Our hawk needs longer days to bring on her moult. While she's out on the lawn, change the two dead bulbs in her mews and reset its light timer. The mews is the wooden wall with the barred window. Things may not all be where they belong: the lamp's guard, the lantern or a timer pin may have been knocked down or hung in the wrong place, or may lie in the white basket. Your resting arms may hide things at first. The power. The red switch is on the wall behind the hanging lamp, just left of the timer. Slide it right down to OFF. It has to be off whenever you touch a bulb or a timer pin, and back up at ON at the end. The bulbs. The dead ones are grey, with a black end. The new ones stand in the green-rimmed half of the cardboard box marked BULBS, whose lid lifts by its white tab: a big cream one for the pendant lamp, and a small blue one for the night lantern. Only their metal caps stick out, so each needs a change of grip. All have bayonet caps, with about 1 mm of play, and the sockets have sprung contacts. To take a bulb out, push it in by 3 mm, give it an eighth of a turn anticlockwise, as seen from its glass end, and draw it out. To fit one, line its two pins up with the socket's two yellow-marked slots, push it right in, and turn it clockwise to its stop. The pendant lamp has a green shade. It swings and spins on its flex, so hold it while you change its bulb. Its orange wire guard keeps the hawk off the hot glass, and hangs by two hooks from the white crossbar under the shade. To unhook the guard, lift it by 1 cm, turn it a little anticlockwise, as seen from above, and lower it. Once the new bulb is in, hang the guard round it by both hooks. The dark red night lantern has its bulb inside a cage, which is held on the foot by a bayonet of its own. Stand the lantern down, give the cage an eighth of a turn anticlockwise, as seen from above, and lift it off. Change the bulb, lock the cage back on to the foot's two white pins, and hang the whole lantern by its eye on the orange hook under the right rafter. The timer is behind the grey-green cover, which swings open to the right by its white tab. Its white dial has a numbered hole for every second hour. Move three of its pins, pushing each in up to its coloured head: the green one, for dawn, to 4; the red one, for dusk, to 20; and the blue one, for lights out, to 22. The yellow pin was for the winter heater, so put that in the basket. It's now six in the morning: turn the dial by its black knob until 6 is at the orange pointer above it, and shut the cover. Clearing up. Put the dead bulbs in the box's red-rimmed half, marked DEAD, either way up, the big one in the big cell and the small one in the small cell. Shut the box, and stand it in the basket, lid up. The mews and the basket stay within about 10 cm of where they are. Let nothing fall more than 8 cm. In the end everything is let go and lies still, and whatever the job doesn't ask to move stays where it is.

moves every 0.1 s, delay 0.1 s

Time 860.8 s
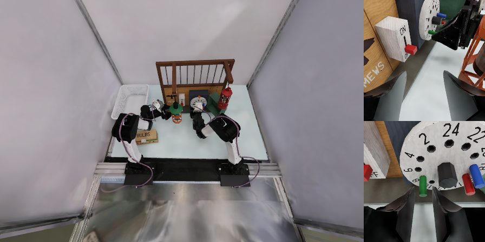C559 R519713407499503600600501501021 L478702396590499543543501410060

R500499500501500500483
R500498500501500500490
R501498500501500500490
R501498500501500500490
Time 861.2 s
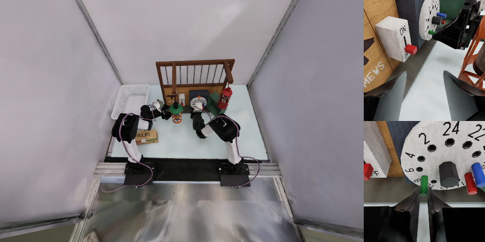C559 R518714407499503600600501501010 L478702396590499543543501410060

R501498495
R501498490
R501499487
R501499486
R503499485
R503498484
R503498483
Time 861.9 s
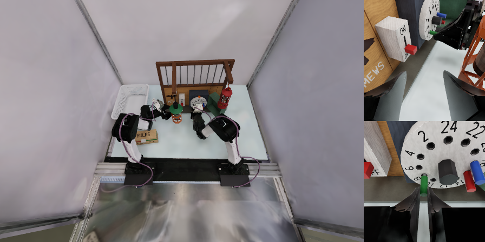C559 R519714405498502600600502502010 L478702396590499543543501410060

R503498482
R503498482
R503497484
R503496487
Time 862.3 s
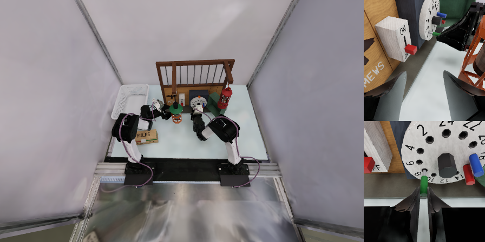C559 R519715403498502600600502502010 L478702396590499543543501410060

R503494490
R502493491
R502493491
R501492493
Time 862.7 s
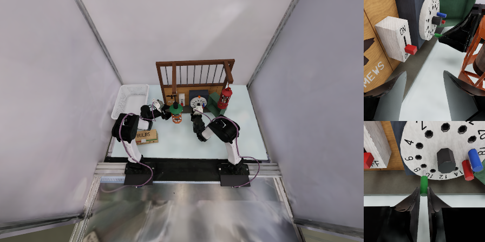C559 R519715402499503600600501501010 L478702396590499543543501410060

R501494496
R501498499
R501503499
R501505500
